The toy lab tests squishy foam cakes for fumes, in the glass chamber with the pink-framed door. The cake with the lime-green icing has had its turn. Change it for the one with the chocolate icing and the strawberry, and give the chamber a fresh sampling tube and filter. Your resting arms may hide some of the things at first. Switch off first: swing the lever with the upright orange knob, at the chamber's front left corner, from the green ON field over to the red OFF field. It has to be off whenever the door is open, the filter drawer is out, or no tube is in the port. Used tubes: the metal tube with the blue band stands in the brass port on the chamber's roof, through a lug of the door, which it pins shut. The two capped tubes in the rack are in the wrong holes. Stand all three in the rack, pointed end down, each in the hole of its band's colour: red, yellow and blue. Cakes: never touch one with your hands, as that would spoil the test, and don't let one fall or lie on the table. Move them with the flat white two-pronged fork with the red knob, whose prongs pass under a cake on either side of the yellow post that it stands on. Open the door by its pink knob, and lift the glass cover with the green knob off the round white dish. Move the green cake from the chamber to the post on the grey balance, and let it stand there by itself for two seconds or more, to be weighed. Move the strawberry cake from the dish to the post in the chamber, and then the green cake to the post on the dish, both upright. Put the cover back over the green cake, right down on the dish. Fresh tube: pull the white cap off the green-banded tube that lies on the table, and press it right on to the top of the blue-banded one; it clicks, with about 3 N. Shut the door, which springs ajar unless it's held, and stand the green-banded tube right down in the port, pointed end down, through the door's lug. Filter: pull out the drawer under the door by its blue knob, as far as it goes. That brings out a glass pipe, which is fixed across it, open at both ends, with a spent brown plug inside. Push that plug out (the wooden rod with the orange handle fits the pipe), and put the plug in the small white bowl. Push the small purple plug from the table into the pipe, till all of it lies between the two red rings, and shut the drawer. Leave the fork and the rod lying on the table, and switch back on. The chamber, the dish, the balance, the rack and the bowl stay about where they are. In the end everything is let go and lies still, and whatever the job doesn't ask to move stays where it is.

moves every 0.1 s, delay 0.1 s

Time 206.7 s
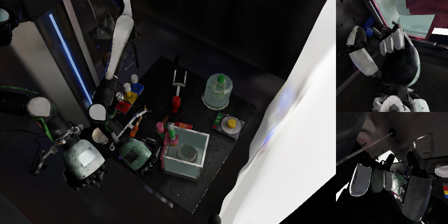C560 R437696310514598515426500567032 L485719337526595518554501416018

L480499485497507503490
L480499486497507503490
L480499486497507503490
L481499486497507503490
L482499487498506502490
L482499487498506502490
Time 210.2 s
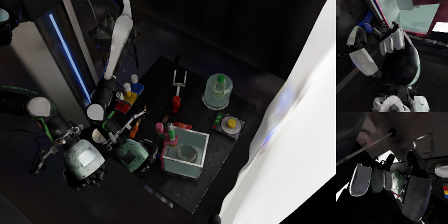C560 R437696310514598515426500567032 L483719335525596515552500415017

hold
L489500502500502501500
L479500505500504501500
L474500506500505501500
L476502506500505502500
L482502505500504502500
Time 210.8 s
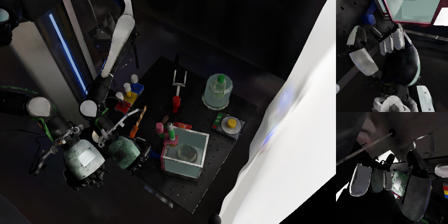C560 R437696310514598515426500567032 L476719337525596514548500412017

L488501505
L490501504
L490501504500501500500
L490501503500502501500
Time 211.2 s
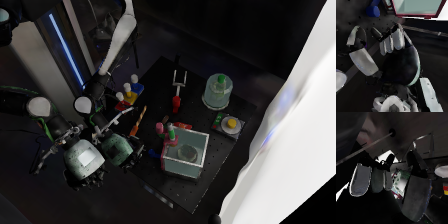C560 R437696310514598515426500567032 L471719338524596513546501411017

L491501502
L494501502
L494501503
L492502503
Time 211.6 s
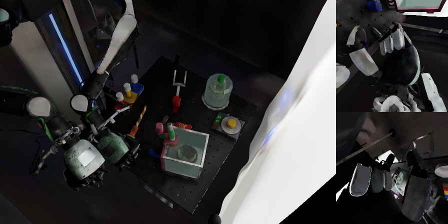C560 R437696310514598515426500567032 L468718339524596513544501410017

L494502501
L496501500
L497501500
L498501500
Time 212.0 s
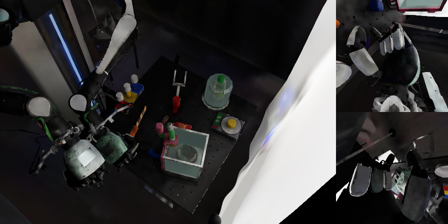C560 R437696310514598515426500567032 L467719340524596513544501410017

L498501500
L498501500
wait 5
L505491499500504500524
L509481497499507500524
L518479496498507500516
L527480496498505500511
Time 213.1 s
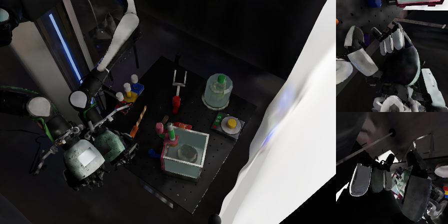C560 R437696310514598515426500567032 L466716339524597511538501407027

L530489498500502500507
L529495499500499500506
L523498498500499500505
L514499499500499500505
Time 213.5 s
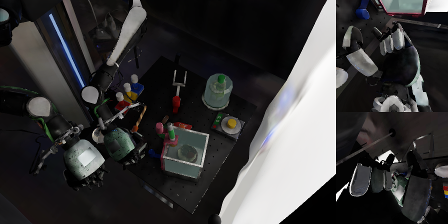C560 R437696310514598515426500567032 L475712337524597509535500406032

L511498499500499500505
L511498498
L511498498
L512498499
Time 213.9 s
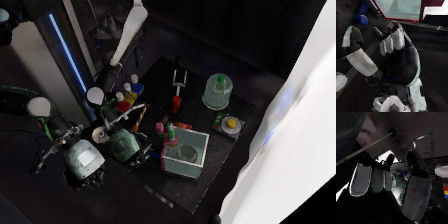C560 R437696310514598515426500567032 L479712337524597509535500406032

L512498499
L512498499
L510498499
L507498500
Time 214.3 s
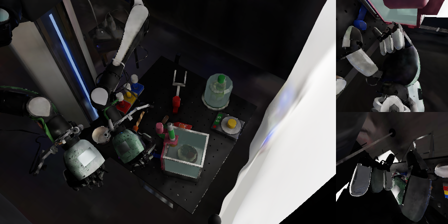C560 R437696310514598515426500567032 L482712336524597509535500406032

L504498500
L503498500
L502498500
L502498500
L502499500
